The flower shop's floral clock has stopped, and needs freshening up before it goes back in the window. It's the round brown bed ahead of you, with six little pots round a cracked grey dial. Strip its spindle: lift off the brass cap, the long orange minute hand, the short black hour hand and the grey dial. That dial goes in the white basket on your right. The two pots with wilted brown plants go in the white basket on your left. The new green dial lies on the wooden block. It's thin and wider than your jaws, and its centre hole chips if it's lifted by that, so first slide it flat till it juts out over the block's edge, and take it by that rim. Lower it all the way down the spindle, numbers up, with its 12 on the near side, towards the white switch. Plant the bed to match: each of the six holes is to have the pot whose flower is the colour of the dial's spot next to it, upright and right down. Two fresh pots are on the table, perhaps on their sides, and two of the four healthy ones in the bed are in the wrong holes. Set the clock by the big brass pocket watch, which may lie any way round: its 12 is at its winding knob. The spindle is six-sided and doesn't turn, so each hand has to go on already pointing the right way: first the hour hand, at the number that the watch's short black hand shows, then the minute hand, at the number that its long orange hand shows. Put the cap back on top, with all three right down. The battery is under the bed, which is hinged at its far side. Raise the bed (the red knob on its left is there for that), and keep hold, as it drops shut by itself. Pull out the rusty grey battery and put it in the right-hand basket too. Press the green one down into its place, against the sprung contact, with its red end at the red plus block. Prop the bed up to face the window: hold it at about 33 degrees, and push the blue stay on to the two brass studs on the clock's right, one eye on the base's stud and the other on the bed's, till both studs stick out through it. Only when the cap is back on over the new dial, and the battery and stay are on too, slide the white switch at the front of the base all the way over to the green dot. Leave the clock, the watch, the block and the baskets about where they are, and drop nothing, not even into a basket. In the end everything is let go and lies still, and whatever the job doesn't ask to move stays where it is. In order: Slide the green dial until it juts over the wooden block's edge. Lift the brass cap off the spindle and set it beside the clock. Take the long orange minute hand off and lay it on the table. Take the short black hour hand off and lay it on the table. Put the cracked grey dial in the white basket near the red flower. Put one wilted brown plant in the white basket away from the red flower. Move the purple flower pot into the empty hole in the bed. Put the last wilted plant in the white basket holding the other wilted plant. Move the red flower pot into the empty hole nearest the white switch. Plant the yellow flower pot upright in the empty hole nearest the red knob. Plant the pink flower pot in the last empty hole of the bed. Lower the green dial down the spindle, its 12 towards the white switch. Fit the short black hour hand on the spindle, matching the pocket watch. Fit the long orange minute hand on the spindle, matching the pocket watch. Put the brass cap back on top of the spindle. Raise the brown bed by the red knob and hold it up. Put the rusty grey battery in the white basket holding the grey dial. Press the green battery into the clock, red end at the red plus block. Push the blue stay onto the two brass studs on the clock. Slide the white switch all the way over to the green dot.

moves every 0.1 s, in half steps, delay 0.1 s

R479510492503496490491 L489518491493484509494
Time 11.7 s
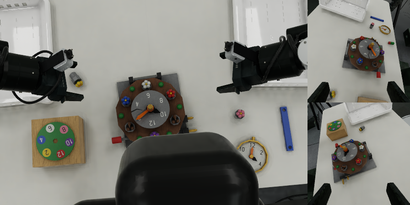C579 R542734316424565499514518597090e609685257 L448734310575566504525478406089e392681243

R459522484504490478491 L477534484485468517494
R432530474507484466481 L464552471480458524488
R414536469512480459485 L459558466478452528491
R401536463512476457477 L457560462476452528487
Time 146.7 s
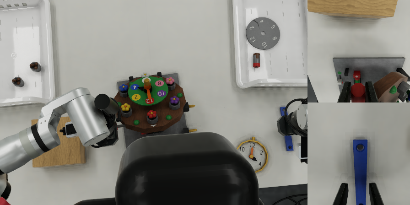C579 R608795288500600500400500490032e605702230 L467764282510600501484500599020e406696247

R498514498
R500506498500500500467
R500502498500500500467
R500502498500498500481
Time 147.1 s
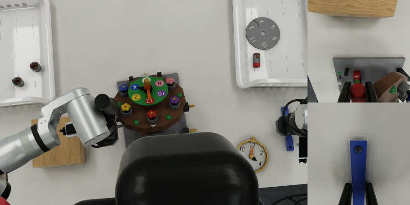C579 R608798289500600500400500491020e604703231 L467764282510600501484500599020e406696247

R500502500500498500481
R500500498500500500481
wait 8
R500500500498500500514
R500500500498500500514
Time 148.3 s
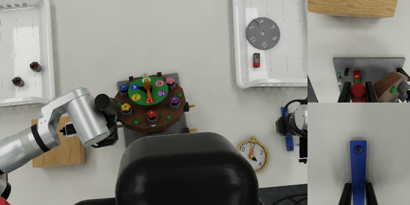C579 R608798288500600500401500490021e604703231 L467764282510600501484500599020e406696247

R500500502500500500512
hold
hold
hold
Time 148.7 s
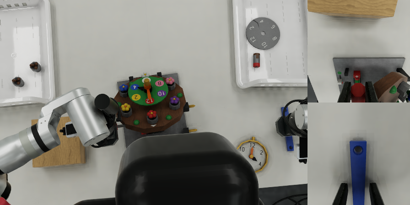C579 R608798288500600500401500490033e604703231 L467764282510600501484500599020e406696247

hold
R500474500500496500500
R500448500502492498500
R506460499507464493500
R504484494511438487500
R503496490511430487500
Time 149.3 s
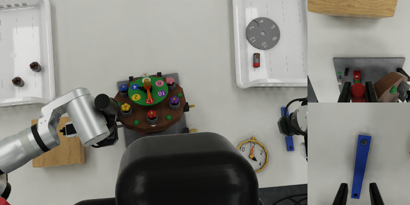C579 R608791289501600503403502477034e607700229 L467764282510600501484500599020e406696247

R501500488509430487500
R505502488507432485500
R501502490507430485500
R503500490507430485500
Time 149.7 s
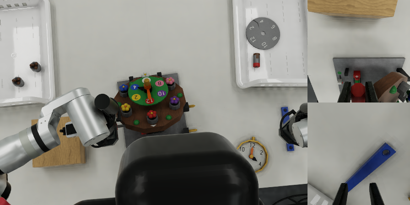C579 R608790289507599515433516427034e612695224 L467764282510600501484500599020e406696247

R503500490505432484500e513482485
R503500490503432484500e513482489
R499502490503432484500
R503500490504430482505
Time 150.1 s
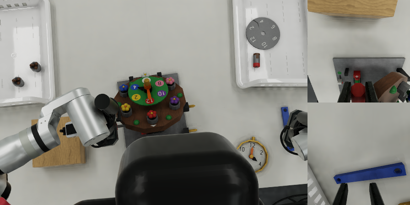C579 R608790288508597524481525405034e616691222 L467764282510600501484500599020e406696247

R503500490504430482505
R503500490502430482500
R503500490502432482500
R502498496503432484500e511478509
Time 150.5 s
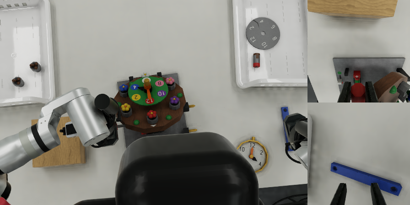C579 R608790286506595530535526410038e619685223 L467764282510600501484500599020e406696247

R502500496501430484500
R505502492502432482500
R504500496504432482500
R504498496504430482500
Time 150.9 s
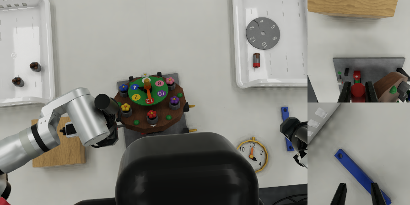C579 R607791286500594534578521442038e622680227 L467764282510600501484500599020e406696247

R506498497502430482500
R506498499502432482505
R506498501503432484505e503480530
R504498500503430484500
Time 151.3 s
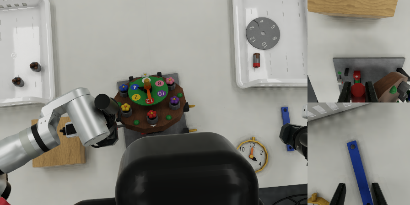C579 R608791284494594535599510490041e623675233 L467764282510600501484500599020e406696247

R506498501503432484500
R504496504523448488500
R504496504541466493500
R506508474546508506500
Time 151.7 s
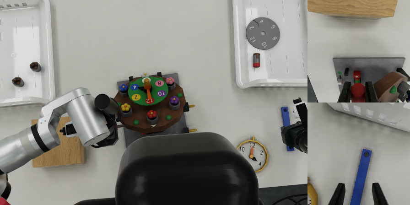C579 R607789288486589543593497536042e622676231 L467764282510600501484500599020e406696247

R509510471547542518500
R508510473540546520500
R504510478534540519500
R499504490519522512500
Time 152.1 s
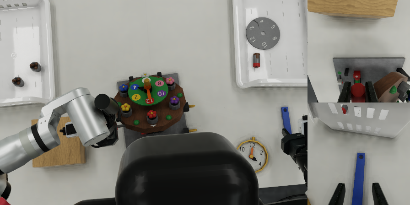C579 R608789286490568572599498515042e610692203 L467764282510600501484500599020e406696247

R499506490504508504500
hold
hold
hold
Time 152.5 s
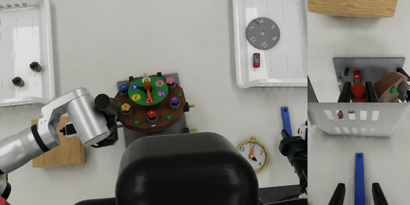C579 R608790285493564576600501509042e604697199 L467764282510600501484500599020e406696247

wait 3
R501514506
R501530512
R495532514
R493528509
R496520506
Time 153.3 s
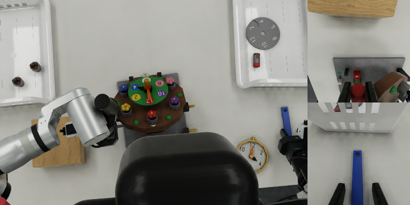C579 R609794286493565576600500509042e603700202 L467764282510600501484500599020e406696247

R496514504
R496506504500500500460
R496504502500500500460
R494502499500500500473
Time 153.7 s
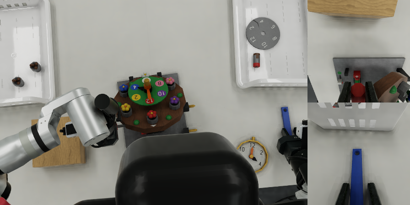C579 R609797286493564576600500509024e601702204 L467764282510600501484500599020e406696247

R496502500500500500481
R496502500500500500481
R498502500500500500481
hold
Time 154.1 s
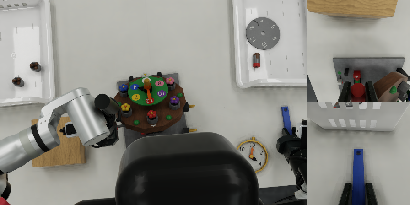C579 R609797286493564577600500509020e602702204 L467764282510600501484500599020e406696247

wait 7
R492474499496504502490
R488448499492508503490
R465446505477522510490
R468470503477520508490
R445466509475522512490
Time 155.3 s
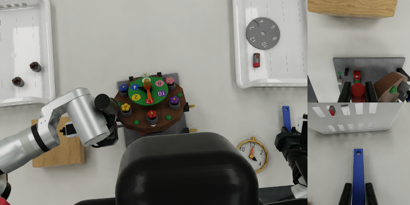C579 R604790287499572569600504497020e605697200 L467764282510600501484500599020e406696247

R433472504456540516490
R412462519456542520490
R412464523458542520490e473550560
R409466526458544520490e457562577
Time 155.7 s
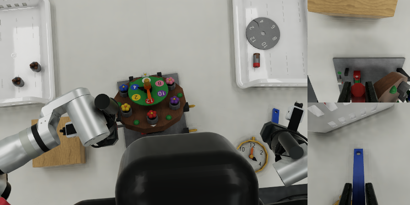C579 R592785286507591541593509465020e605699206 L467764282510600501484500599020e406696247

R407470528458546522490
R409470534458544522490
R413474531456544520490
R413476531458544520490
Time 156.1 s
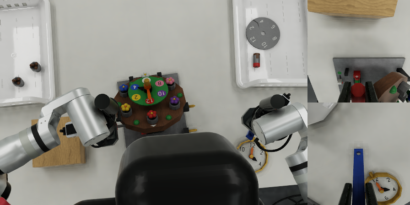C579 R574781287501600504574502432020e595709224 L467764282510600501484500599020e406696247

R411478529458546522490
R412480525456546522490
R412484525454546520490e453488600
R412486525454546520490e462476597
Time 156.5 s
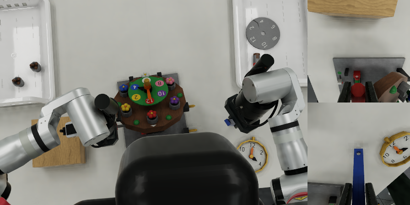C579 R557778290482594473546484413020e583713244 L467764282510600501484500599020e406696247

R422488523454544518490
R416492521454544520490
R424494520462538519490
R438494519469532515490
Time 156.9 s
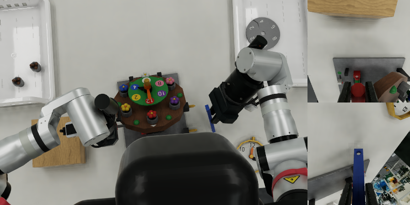C579 R540777293457577453521457412020e573708261 L467764282510600501484500599020e406696247

R467494513483516509490e484470543
R487494511
R506500504
hold
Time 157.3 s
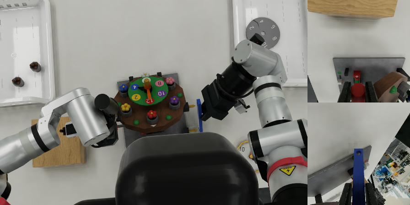C579 R534776294448569450514449415020e569703269 L467764282510600501484500599020e406696247

hold
hold
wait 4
R498506498
R497510494
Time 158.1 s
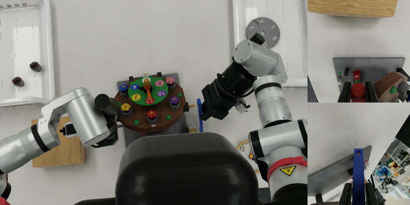C579 R534776295448569450514449415020e569703269 L467764282510600501484500599020e406696247

R496508496
R492504495
R486500497
R486500497
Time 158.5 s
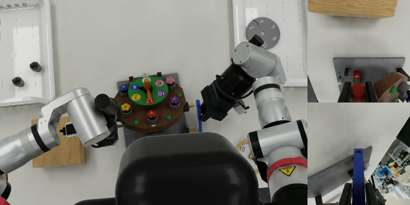C579 R533777294448569450514449415020e569703268 L467764282510600501484500599020e406696247

R490502497
R490502497e510500497
R488500497e510500497
R496500500
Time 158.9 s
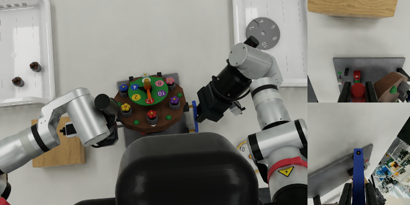C579 R531778293448569450514449415020e569704268 L467764282510600501484500599020e406696247

R492500499500502502490
R490500499500504504490
R488500499499504506490
R488500499499502506490
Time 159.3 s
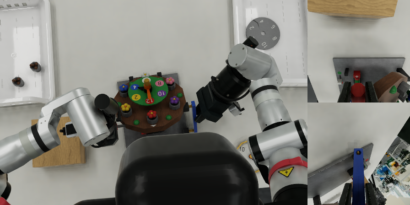C579 R530778293447569450513449415020e569704267 L467764282510600501484500599020e406696247

R490498499
R492498499500502504490
R490498499
R488498499
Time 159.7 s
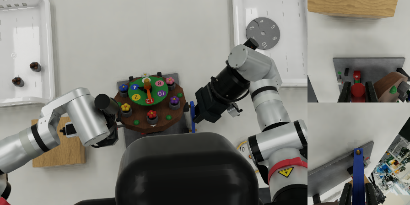C579 R529778293445567451514449415020e569704267 L467764282510600501484500599020e406696247

R486498499500502504490e506496503
R490500501e508494505
R500500502
hold
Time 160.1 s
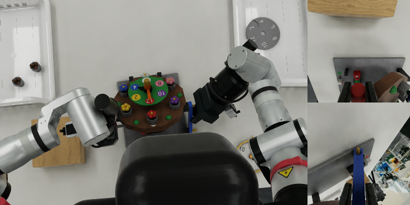C579 R527778292443566451513449415020e570704267 L467764282510600501484500599020e406696247

hold
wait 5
R498500500500500500514 L502498500502500498514
R498500500500500500511 L502498500502500498514
R498500500500500500508 L502498500500500500511
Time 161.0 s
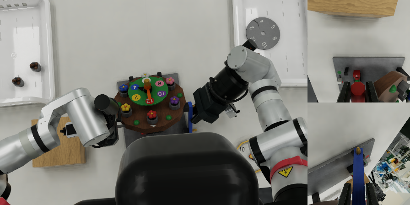C579 R527778293443566451514449415026e570704268 L467763283511599502484499599026e406696247

L496502498
L498502498
hold
hold
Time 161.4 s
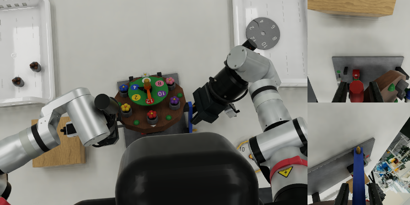C579 R527778293443566451514449415030e570704268 L467763283510599502483499599032e406696247

R515484511 L498480498
R530466525 L496460498
R542474502520480496500 L488442505
R547492468539460493500 L480434502
R548514436543450490494 L468432503502500500506
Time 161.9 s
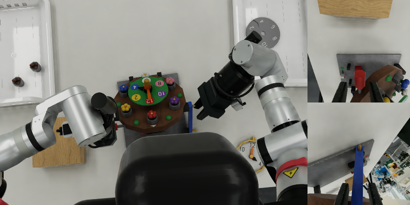C579 R532773294448572453522458412030e576704265 L466755282511599501484501599032e404693248

R542520431543450488494e582506433 L460434503502500500506
R525520438543450490493e573494446 L464448503
R525520444541448487495 L472460502
R512518451543450490494 L484478503e481466506
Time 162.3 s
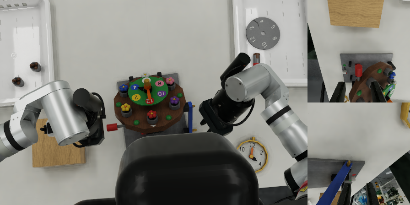C579 R538776283471589465553485416022e590706252 L459743281511599501484500599038e398686247

R504516454543450492500 L494494503e489474509
R498516454541450489494 L496498502
R496516457543450490495
R489514461543448492494
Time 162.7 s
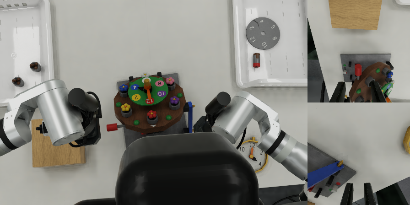C579 R538779276487599490580505440015e597706243 L458741281510599502484500599038e396682248

R487516463541450491500
R479516466541450491500
R477516466541450489500 Le497486508
R471514469541450489500 Le497486508
